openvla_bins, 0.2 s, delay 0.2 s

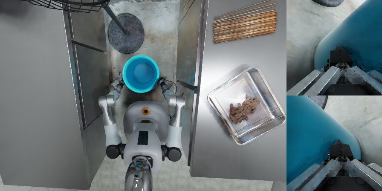R 142 -238 1299, -40 -77 49, 81 -4 59, 0. L -166 -238 1323, 46 -77 44, 74 7 -67, 0. Camera 1502, -7 22 -97

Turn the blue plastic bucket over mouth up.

128 128 127 128 129 128 0 128 128 127 128 128 128 0
